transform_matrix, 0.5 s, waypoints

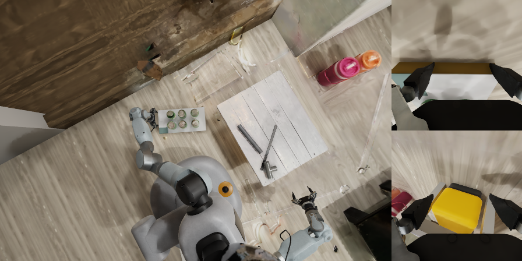R 534 -244 202, 32 43 -84, -93 -3 -37, 92. L -89 639 11, 24 -11 -96, 41 91 0, 92. Camera 93 363 1501, 2 4 -100, 88 -48 0
right matrix: 0.187 -0.928 0.322 0.534 -0.900 -0.030 0.434 -0.244 -0.393 -0.371 -0.841 0.202; gripper: 0.092
left matrix: -0.881 0.409 0.240 -0.089 0.393 0.913 -0.112 0.639 -0.265 -0.005 -0.964 0.011; gripper: 0.092

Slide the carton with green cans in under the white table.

right matrix: 0.187 -0.928 0.322 0.534 -0.900 -0.031 0.434 -0.244 -0.393 -0.371 -0.841 0.202
left matrix: -0.853 0.455 0.256 -0.048 0.434 0.890 -0.137 0.637 -0.291 -0.006 -0.957 0.011
